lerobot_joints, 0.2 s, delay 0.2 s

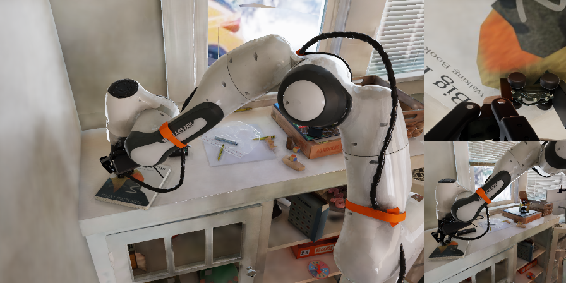R joints 2 23 25 -105 -29 140 47, 656 272 28, 32 -2 -95, 6 100 0, 39. Camera -165 555 714, 66 -49 -57, -60 -80 0
{"j1.pos": 1.6, "j2.pos": 22.9, "j3.pos": 25.1, "j4.pos": -104.6, "j5.pos": -29.5, "j6.pos": 140.4, "j7.pos": 46.6, "grip.pos": 44}

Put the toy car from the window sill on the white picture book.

{"j1.pos": 1.7, "j2.pos": 23.0, "j3.pos": 25.0, "j4.pos": -104.4, "j5.pos": -29.5, "j6.pos": 140.4, "j7.pos": 46.7, "grip.pos": 6}
